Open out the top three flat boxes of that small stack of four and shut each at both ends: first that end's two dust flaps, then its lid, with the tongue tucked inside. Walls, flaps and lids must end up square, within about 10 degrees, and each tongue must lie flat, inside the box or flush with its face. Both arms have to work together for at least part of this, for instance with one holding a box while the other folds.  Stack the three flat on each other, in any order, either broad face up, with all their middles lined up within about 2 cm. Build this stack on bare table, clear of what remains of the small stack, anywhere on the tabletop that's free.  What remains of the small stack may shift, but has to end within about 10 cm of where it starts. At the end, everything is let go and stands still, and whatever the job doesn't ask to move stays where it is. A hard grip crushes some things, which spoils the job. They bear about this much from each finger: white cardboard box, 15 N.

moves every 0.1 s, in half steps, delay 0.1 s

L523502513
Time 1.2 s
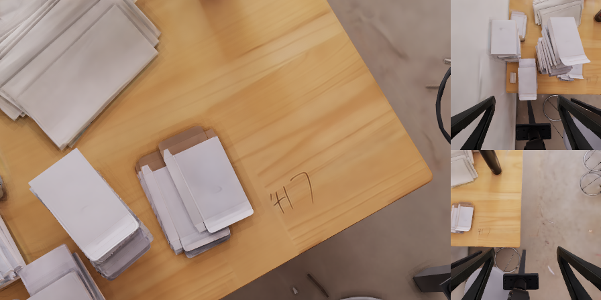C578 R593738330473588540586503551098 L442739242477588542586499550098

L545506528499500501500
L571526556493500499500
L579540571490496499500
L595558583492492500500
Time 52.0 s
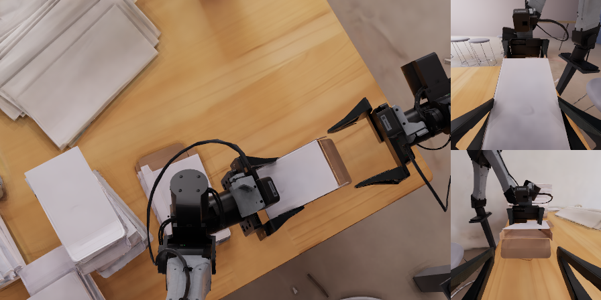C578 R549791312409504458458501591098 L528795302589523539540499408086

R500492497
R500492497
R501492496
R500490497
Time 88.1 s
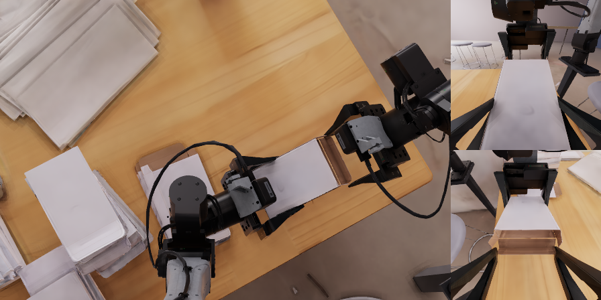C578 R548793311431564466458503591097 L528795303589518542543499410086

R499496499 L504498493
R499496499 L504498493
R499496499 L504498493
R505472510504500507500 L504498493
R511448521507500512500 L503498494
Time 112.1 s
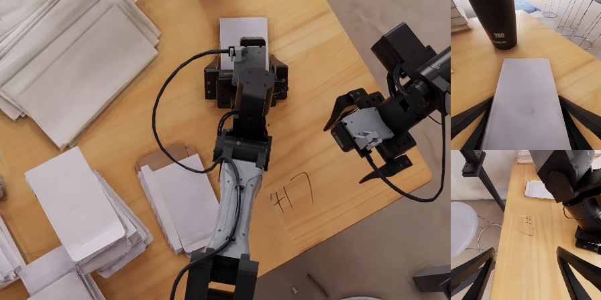C578 R549783312443572460447504584098 L511813362497555583600502503097

L505384513518502498500
L505356515523502496500
L502332518528502496500
L502320510522496494500
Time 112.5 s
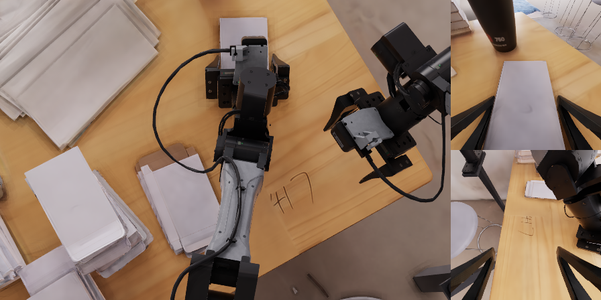C578 R549783312443572460447504584098 L511807362497554584600501503097

L501320499515494492500
L491352454498486490500
L480374416487480488500
L464382363480472487500
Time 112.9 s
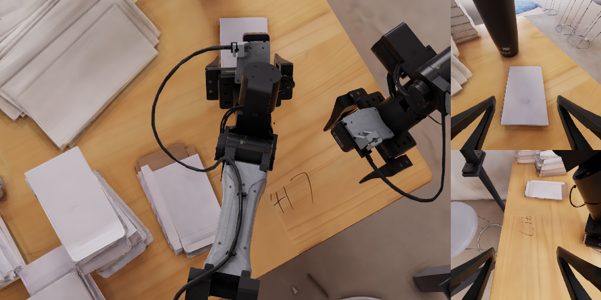C578 R549783312443572460447504584098 L511799353495564577600501506097

L455388332478468485500
L450406302478466485500
L449420291480464484500
L449446297477466481500
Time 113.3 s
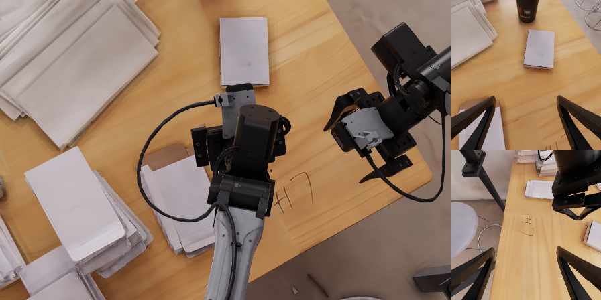C578 R549783312443572460447504584098 L503792317488581557598501520097

L451464312477466478500
L461490348475466482500
L472510378475468485500
L481516427484474491500
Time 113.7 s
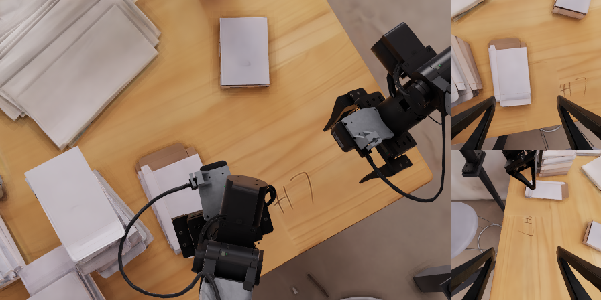C578 R549783312443572460447504584098 L497794286484592535594503533097

L486514454491480492500
L491496486503486491500
L493484502510490493500
L495474511511492494500
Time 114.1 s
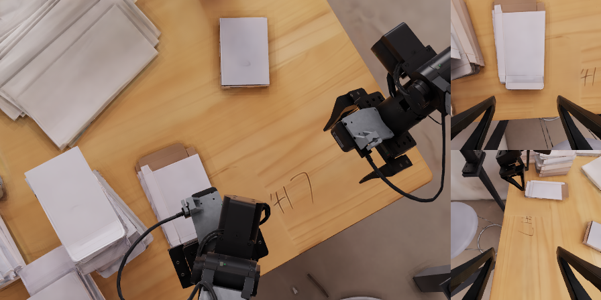C578 R549783312443572460447504584098 L496800278483595526592506538097

L495468517514494494500
L494466519514494494500
L495466517514494494500
L495466517513494495500
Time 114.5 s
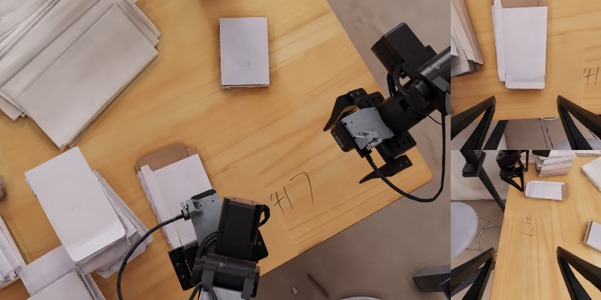C578 R549783312443572460447504584098 L496800278484595527592505539097

L496470516510496495500
L499480513508498497500
L500486511506498497500
L502488510
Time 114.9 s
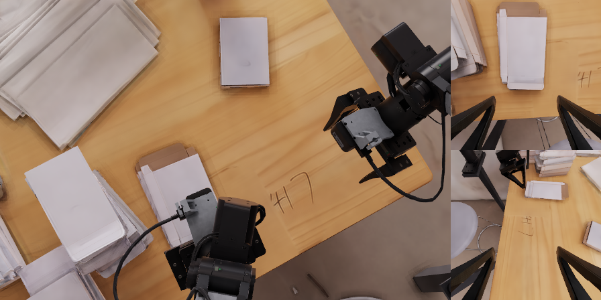C578 R549783312443572460447504584098 L495797279485594530591502541097

L502492507
L500492508
L502492507
L500496506
